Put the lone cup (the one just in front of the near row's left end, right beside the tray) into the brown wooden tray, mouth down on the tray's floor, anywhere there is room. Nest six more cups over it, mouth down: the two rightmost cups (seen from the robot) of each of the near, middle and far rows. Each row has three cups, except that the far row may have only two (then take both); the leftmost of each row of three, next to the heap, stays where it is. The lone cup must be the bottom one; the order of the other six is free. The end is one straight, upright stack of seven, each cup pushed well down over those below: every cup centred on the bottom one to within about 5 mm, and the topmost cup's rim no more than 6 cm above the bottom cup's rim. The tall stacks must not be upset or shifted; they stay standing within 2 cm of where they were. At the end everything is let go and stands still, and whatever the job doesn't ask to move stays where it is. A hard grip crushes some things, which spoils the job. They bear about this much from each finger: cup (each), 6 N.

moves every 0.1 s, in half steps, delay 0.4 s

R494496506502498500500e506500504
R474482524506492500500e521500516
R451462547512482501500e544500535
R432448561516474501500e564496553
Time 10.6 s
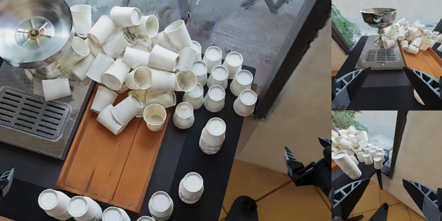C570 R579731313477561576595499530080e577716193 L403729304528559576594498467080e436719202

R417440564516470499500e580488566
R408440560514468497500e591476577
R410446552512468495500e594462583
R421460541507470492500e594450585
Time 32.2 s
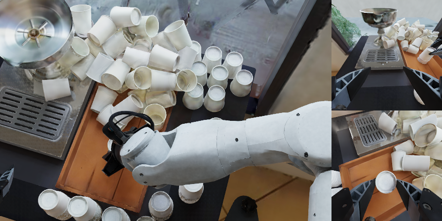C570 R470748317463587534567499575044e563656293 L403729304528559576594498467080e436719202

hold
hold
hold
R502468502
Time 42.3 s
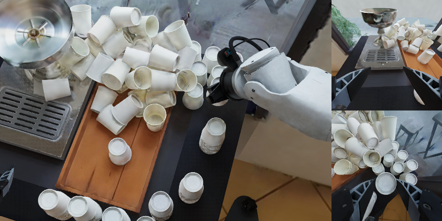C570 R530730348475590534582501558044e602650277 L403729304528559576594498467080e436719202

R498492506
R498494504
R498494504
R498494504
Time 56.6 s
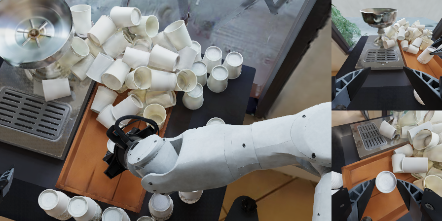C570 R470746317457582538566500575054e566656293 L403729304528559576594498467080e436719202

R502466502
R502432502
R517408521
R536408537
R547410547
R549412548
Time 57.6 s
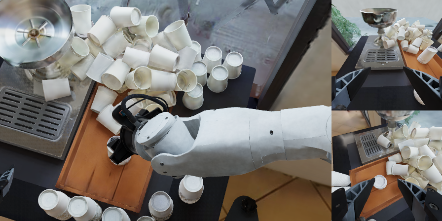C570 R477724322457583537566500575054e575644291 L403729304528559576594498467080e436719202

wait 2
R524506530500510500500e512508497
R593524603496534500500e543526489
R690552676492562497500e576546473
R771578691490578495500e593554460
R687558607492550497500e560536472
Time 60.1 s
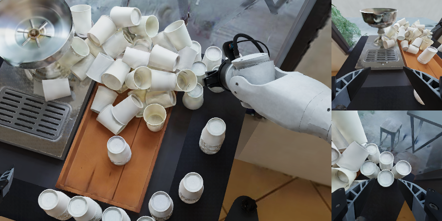C570 R537749367487586549596500527054e592659284 L403729304528559576594498467080e436719202

R498512502
R498510502
R498512502
R498512502
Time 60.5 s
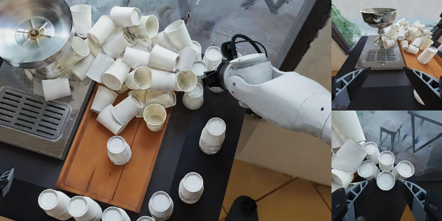C570 R536752368487586548596500527054e590660285 L403729304528559576594498467080e436719202

R498512502
R498508502
R498504500500500500488
R498502500500500500488
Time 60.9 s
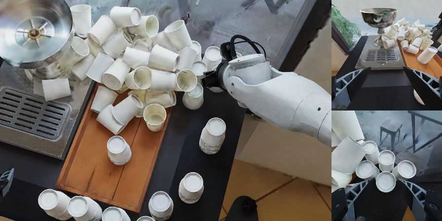C570 R536754369487586548596500527054e589661286 L403729304528559576594498467080e436719202

R498502498500500500492
hold
hold
hold
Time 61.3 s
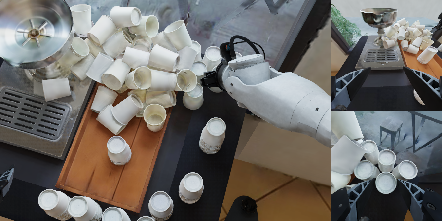C570 R536755370487586549596500527044e589662286 L403729304528559576594498467080e436719202

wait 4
R500466500
R500430500
R503394510
R503382512
R491388491
R478398470
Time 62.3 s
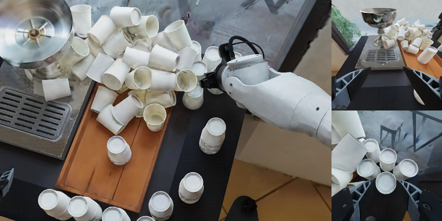C570 R535750368487587547596500527044e590659285 L403729304528559576594498467080e436719202

R466414447
R460424439
R457430433
R456430435
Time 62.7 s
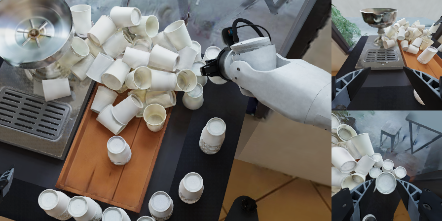C570 R533731364487587547596499527044e594651283 L403729304528559576594498467080e436719202

R476454466
R492478495
R504492506
R504494506
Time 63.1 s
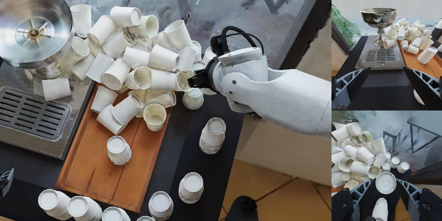C570 R525718350487587547596499527044e597645281 L403729304528559576594498467080e436719202

R504494504
R504494504
R502494504
R500496502
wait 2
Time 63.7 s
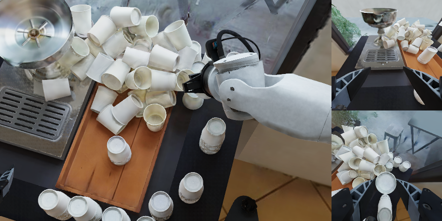C570 R524716349487587548596500527044e598644280 L403729304528559576594498467080e436719202

hold
R474504494500492500500e489500507
R406514469500474500500e456500529
R327532428500452500500e412500550
R276546384500436498500e380502558
R272552350498432498500e366506553
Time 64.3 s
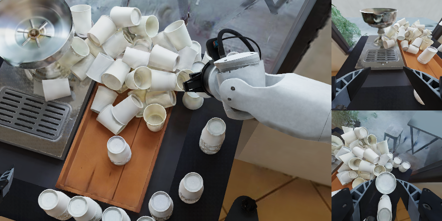C570 R522715349486586549596500528044e594644282 L403729304528559576594498467080e436719202

R308546346496438500500e377508538
R378534385496458500500e416506520
R448518444498482498500e459504507
R487508483
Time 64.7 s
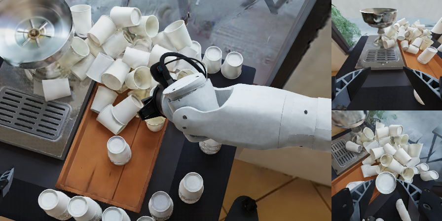C570 R485721331469586541579499561044e580644289 L403729304528559576594498467080e436719202

R498504496
R500504496
R500504496
R500504498
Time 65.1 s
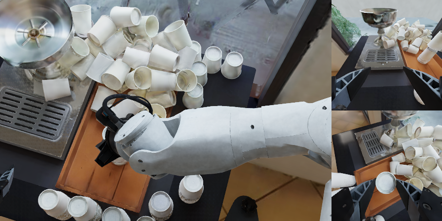C570 R469725317463586534567500574044e567645293 L403729304528559576594498467080e436719202

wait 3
R500524500
R500548500
R500562496
R498562496
R498552496
R500544496
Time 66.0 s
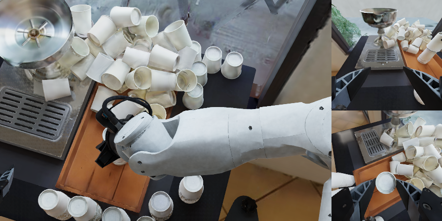C570 R470730317463586534567499574044e566647293 L403729304528559576594498467080e436719202

R498532498
R500526498
R498512498500500502512
R500504498500500500512
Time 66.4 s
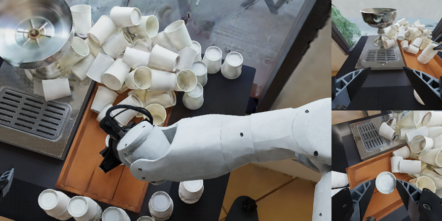C570 R470740317463586534567500574044e564652293 L403729304528559576594498467080e436719202

R500500500500500500507
hold
hold
hold
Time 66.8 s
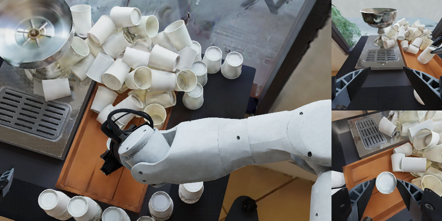C570 R469743317463586534567500574054e564654293 L403729304528559576594498467080e436719202

R502462502
R504422504
R520398527
R541400543
R532438534
R511474517
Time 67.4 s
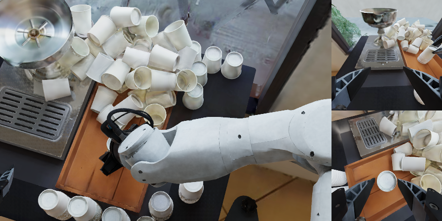C570 R470737316463587532567501575054e566651293 L403729304528559576594498467080e436719202

hold
hold
hold
R511500519500504502500e510502499
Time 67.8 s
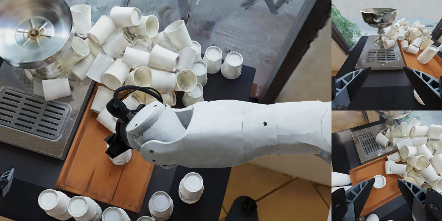C570 R475725321463587534567500574054e572644292 L403729304528559576594498467080e436719202

R543504573500514504500e530512494
R594512641502530506500e557524488
R660524684502544506500e578534479
R719540690500550502500e588538470
R765552669498552498500e589538462
R776558628496548496500e579534459
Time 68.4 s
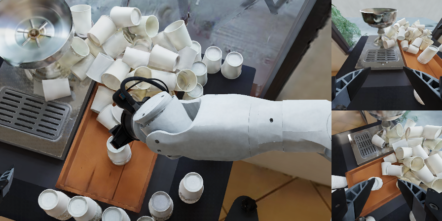C570 R482725334463585537573501569054e577646290 L403729304528559576594498467080e436719202

R743552581494540494500e563526462
R666536540496528494500e540518475
R571516513498512498500e517508487
R516506501
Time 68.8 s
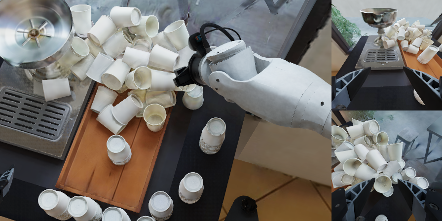C570 R528733368476585547590502543054e591652285 L403729304528559576594498467080e436719202

hold
hold
hold
hold
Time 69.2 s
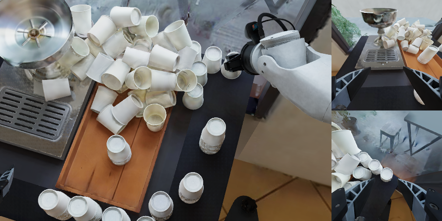C570 R548738373484587547595500532054e598655281 L403729304528559576594498467080e436719202

R499520510
R497540518
R491554517
R489552513
R489544511
R492526505
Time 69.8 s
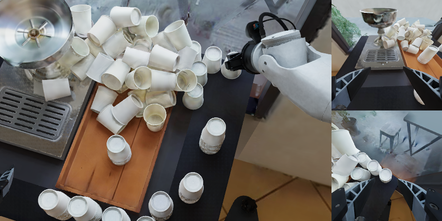C570 R549741375484586548595500531054e596656282 L403729304528559576594498467080e436719202

R492522503
R494520506
R494522504
R494518504
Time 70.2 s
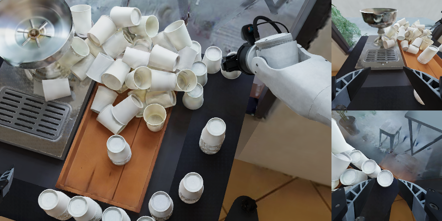C570 R548749377484587548595500531054e591660284 L403729304528559576594498467080e436719202

R496514502
R496512502
R496510502
R496510504
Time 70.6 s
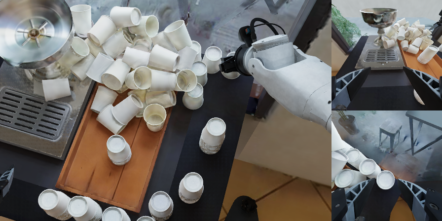C570 R547752379484586548595500531054e589662285 L403729304528559576594498467080e436719202

R496512504
R496512502
R496508500
R498504500500500500488
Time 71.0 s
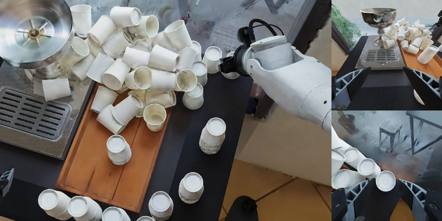C570 R547753379484586548595500531054e588663286 L403729304528559576594498467080e436719202

R498502500500500500488
R498502500500500500492
hold
hold
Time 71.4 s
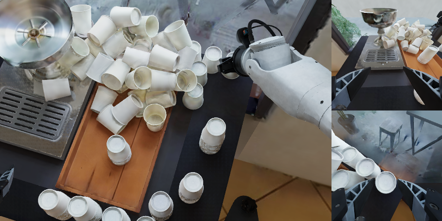C570 R547755380484586548595500531050e587664286 L403729304528559576594498467080e436719202

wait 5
R500466500
R500430500
R502394506
R503382508
R491388487
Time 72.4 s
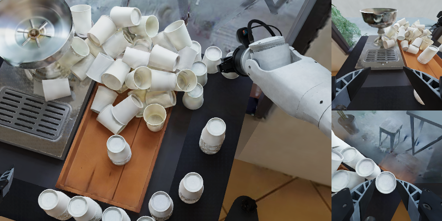C570 R546754379484587547595500531044e588662286 L403729304528559576594498467080e436719202

R478398466
R466416443
R462424435
R459432429
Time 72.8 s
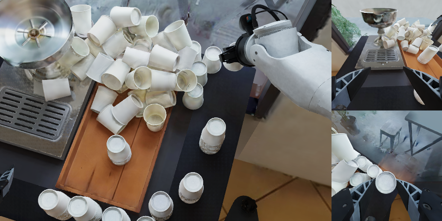C570 R545734378485587547595500531044e593655284 L403729304528559576594498467080e436719202

R459430431
R477454460e511470487
R493478491e502480494
R504492504
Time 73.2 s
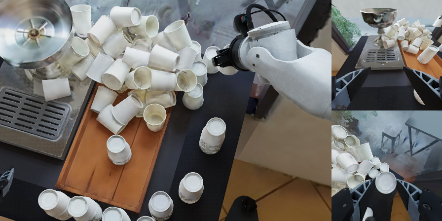C570 R537721364485587547595500531044e599648280 L403729304528559576594498467080e436719202

R500494502
R500496500
R500496502
hold
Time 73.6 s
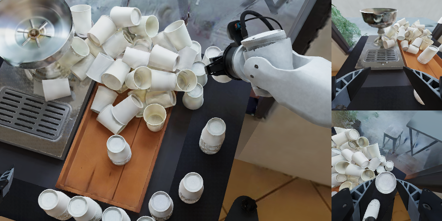C570 R534716359484587547595500531044e601644278 L403729304528559576594498467080e436719202

hold
hold
R480500495500496500500e492498505
R423504477500484498500e470496522
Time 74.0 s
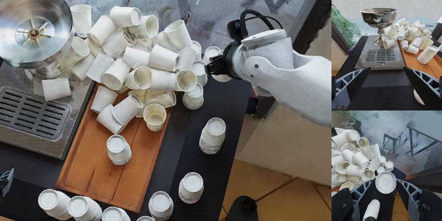C570 R534715359484587548595500531044e599644279 L403729304528559576594498467080e436719202

R351512446502470498500e439496540
R296522408502456498500e412496552
R274530372500450498500e394498555
R282532346498448500500e384500548
R311532338496452500500e391502536
R360526356496460498500e408504526
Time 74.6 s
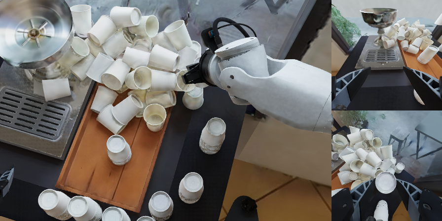C570 R511717351477586546589499546044e590643284 L403729304528559576594498467080e436719202

R413518402498474498500e439504514
R463508455500488500500e472502506
R491504487
hold
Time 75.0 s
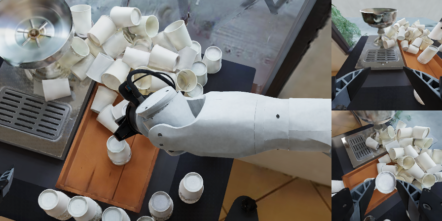C570 R474722322464587535570500571044e573643291 L403729304528559576594498467080e436719202

hold
hold
R498524498
R498548498
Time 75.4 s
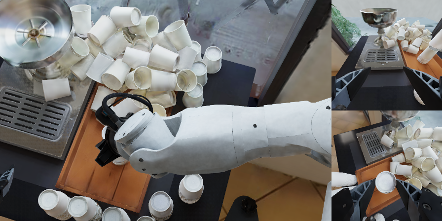C570 R470723317463586533567500575044e568644292 L403729304528559576594498467080e436719202

R500564496
R500564496
R500554496
R498544496
R498534498
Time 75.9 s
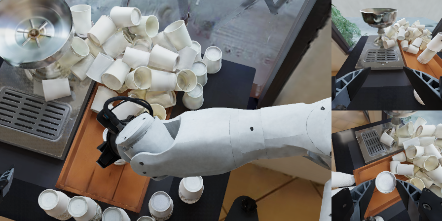C570 R470730317462586534566500575044e567647293 L403729304528559576594498467080e436719202

R498528498
R498516498500500500512
R500506498500500500512
R500500500500500500507
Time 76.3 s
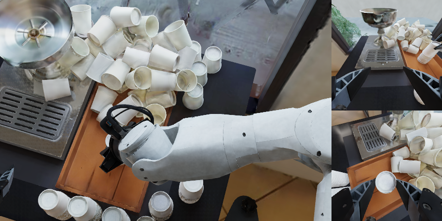C570 R470739317462586534566500575044e565652293 L403729304528559576594498467080e436719202

hold
hold
hold
R504462502
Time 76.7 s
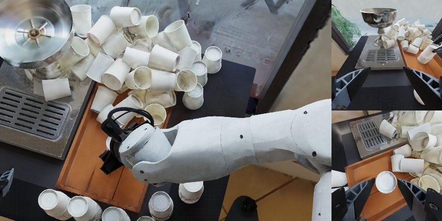C570 R470741317462586534566500575054e565652293 L403729304528559576594498467080e436719202

R510422505
R538404529
R569414545
R588422554
R590424554
R592424557
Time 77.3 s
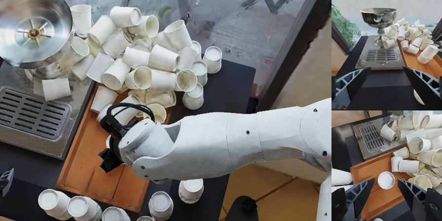C570 R472730317462587532565500576054e570647292 L403729304528559576594498467080e436719202

R592424557
R590424554
R588424554
R555452538
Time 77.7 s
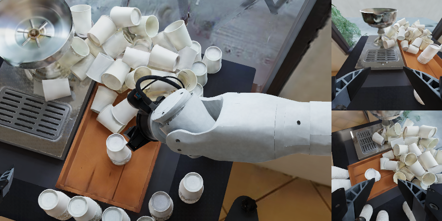C570 R490716326463587532565500576054e585639286 L403729304528559576594498467080e436719202

R521478519e509482487
Re498486498
R500496502
hold
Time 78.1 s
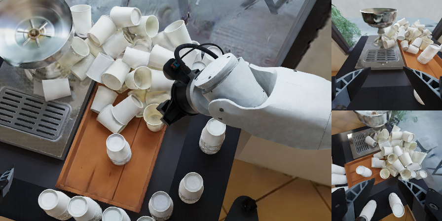C570 R505704335463586533566500575054e596635279 L403729304528559576594498467080e436719202

hold
hold
hold
R501506512500504500500e496504504
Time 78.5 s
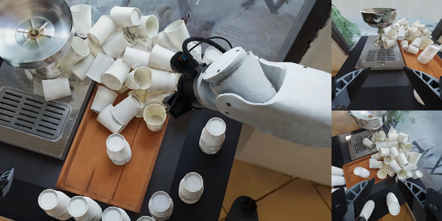C570 R505704335462586534567500575054e597635279 L403729304528559576594498467080e436719202

R509524545498516504500e489516513
R522552586498530506500e480536525
R542584615496542504500e472554532
R561614625496550502500e466570534
R578634618496554500500e464578532
R592644595496552498500e464580526
R593638569496546494500e469576518
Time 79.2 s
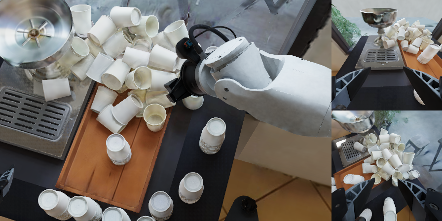C570 R510712351467585540579502561054e593640282 L403729304528559576594498467080e436719202

R583616544495536492500e473564510
R551576520496522496500e481542507
R518532505498510498500e492518501
R504510500
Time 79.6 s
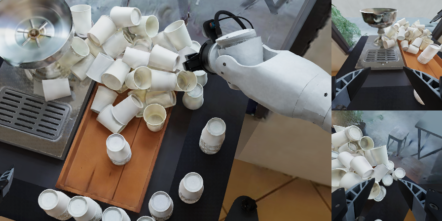C570 R527736373484585549596502528054e587653287 L403729304528559576594498467080e436719202

hold
hold
hold
hold
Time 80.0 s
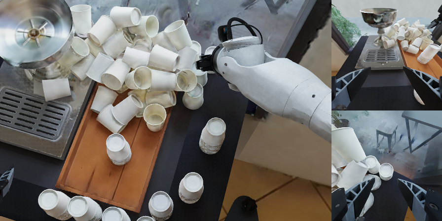C570 R534745375491587549598500518054e584660288 L403729304528559576594498467080e436719202

R497512516
R494522530
R492522526
R493524516
R495524514
R497522510
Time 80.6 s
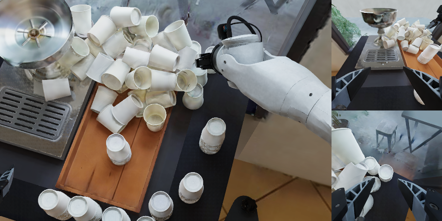C570 R534747379491587549598500518054e582661289 L403729304528559576594498467080e436719202

R497518508
R500512504
R500510504
R500510504
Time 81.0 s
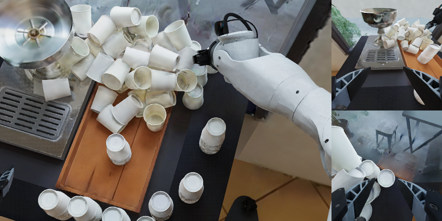C570 R532751382491587549598500518054e577664290 L403729304528559576594498467080e436719202

R500512504
R500512504
R500512504
R500510502
